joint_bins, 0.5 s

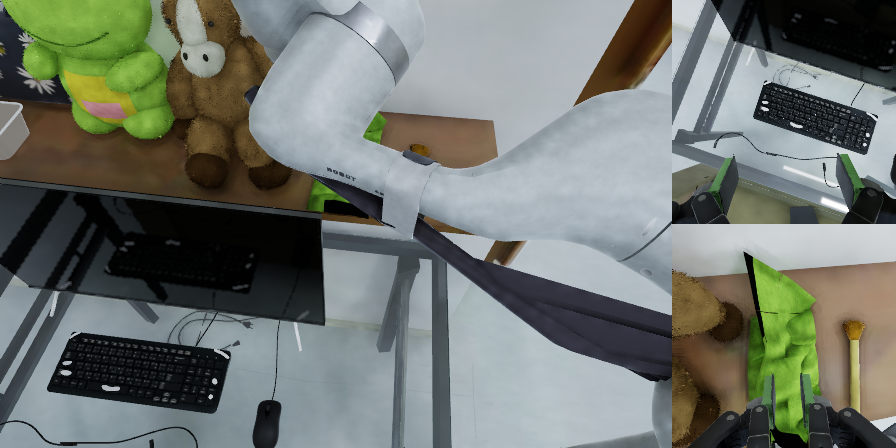R joints -15 5 53 -84 -31 93 63, 560 -142 118, 35 -31 -88, -44 -89 14, 26. L joints 5 -62 6 -159 1 125 10, 353 442 -5, 47 -1 -88, 0 -100 1, 88. Camera 69 -15 557, 56 -13 -82, -22 -97 0

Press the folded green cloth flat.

128 123 124 116 132 139 130 75 128 128 128 128 128 128 128 255
